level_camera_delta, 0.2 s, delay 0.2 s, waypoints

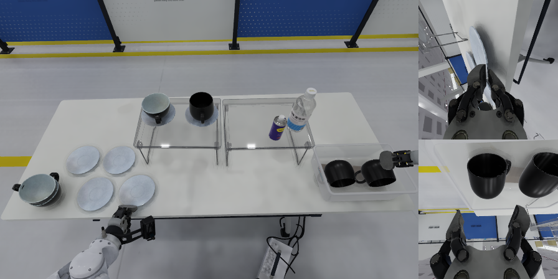R 604 636 347, -1 92 38, -100 0 -1, 98. L -293 752 237, 8 53 84, -5 85 -53, 4. Camera 780, -2 82 57, 100 2 0

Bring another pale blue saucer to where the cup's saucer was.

R500500499500500501500 L501465502501501500496
